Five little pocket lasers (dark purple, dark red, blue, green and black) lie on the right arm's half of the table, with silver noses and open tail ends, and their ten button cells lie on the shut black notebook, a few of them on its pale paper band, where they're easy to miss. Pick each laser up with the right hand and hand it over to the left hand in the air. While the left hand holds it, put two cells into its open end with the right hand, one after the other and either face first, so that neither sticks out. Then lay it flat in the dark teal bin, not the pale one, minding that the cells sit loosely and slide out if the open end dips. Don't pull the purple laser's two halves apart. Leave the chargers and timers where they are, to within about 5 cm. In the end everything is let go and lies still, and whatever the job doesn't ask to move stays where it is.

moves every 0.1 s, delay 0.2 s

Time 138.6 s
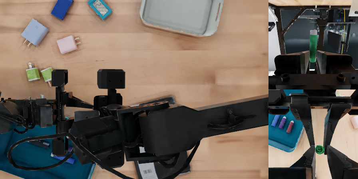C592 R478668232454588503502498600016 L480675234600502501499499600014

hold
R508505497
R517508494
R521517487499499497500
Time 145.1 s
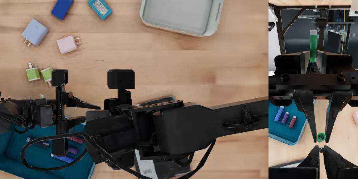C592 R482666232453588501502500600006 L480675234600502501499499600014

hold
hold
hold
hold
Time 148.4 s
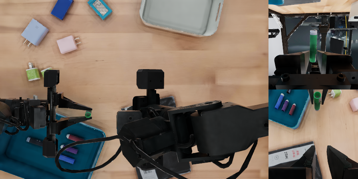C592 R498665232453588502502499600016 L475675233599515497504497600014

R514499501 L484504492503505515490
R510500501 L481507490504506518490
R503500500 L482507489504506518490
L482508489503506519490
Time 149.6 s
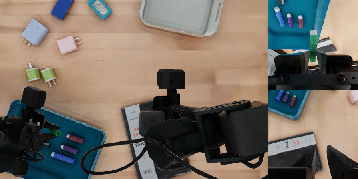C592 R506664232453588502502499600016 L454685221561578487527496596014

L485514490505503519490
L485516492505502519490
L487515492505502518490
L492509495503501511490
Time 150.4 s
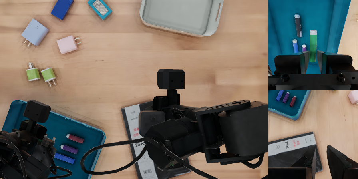C592 R506664232453588502502499600016 L444694216520598495534498594014

L498505499501500504490
L499504499501500503490
L500504499502500504490
L499505499502500505490
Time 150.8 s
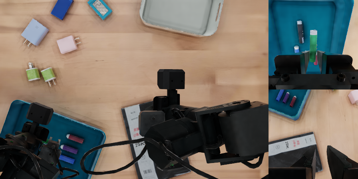C592 R506664232453588502502499600016 L443697215511599497534499594014

L499505500501500504490
L499505500501500504490
L500503499501501503490
hold
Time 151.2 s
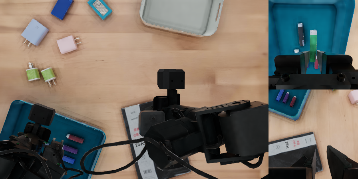C592 R506664232453588502502499600016 L442699215505600499534499594014

hold
hold
hold
L500510499
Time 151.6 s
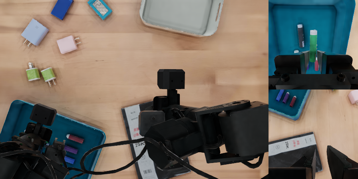C592 R506664232453588502502499600016 L442700215503600500535499594014

L500520499
L499531500
L500535500
L500529500
L500520500
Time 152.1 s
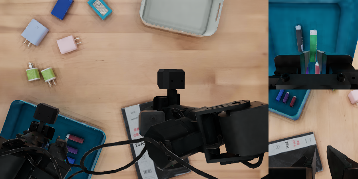C592 R506664232453588502502499600016 L442708215503600500535499594014

L499510501500500501514
L500504501500500501510
L500501500500500500508
hold
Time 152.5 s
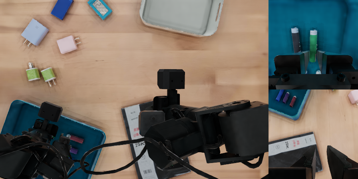C592 R506664232453588502502499600016 L442715215502600500535499594019

hold
hold
L499491501501497501500
L499482501500494501500
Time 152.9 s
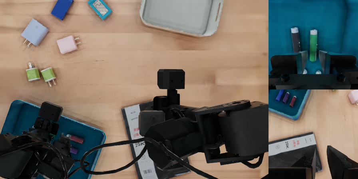C592 R506664232453588502502499600016 L442715215502600500535500594023

L500467505500490500500
L500458510500487500500
L502454520499485499500
L501458530500485499500
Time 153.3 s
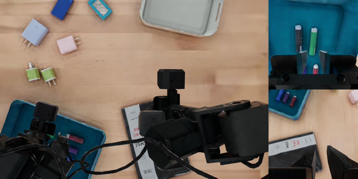C592 R506664232453588502502499600016 L442704216502600500523499597023

L502470534500486499500
L501481534500488500500
L501487533500490500500
L501487533500490500500
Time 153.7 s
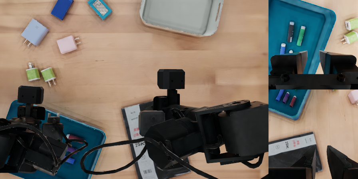C592 R506664232453588502502499600016 L442692227502600501506499600023

L501489532500490500500
L501491530500491500500
L501494519500494499500
L501494515500495499500
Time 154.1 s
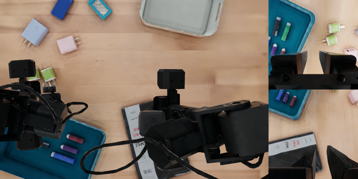C592 R506664232453588502502499600016 L442687240501600501491499600023

L500493514500496500500
L501492514500496500500
L500495510500497500500
L501495508500497500500
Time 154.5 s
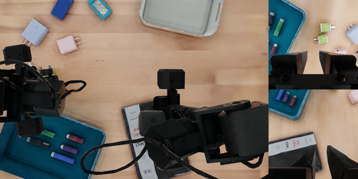C592 R506664232453588502502499600016 L442684247502600501484499599023

L501496507
L501495508500497500500
L501493509500496499500
L500496506
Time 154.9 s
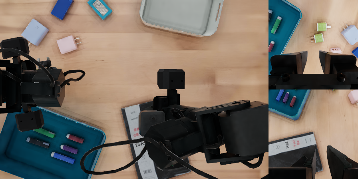C592 R506664232453588502502499600016 L442682250502600501481499598023

L500498502
hold
hold
hold
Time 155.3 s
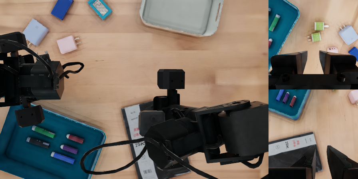C592 R506665232453588502502499600016 L442681252502600501478499598023

hold
hold
hold
hold
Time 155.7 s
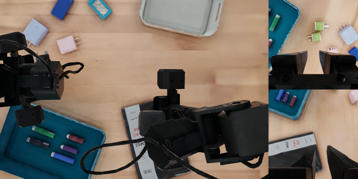C592 R506665232453588502502499600016 L442681252502600501478499598023

hold
hold
hold
hold
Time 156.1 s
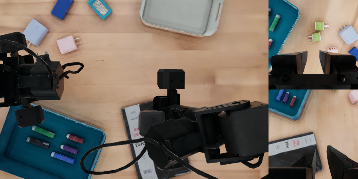C592 R506665232453588502502499600016 L442681252502600501478499598023

hold
hold
hold
hold
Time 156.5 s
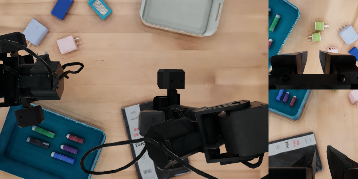C592 R506665232453588502502499600016 L442681252502600501478499598023

done
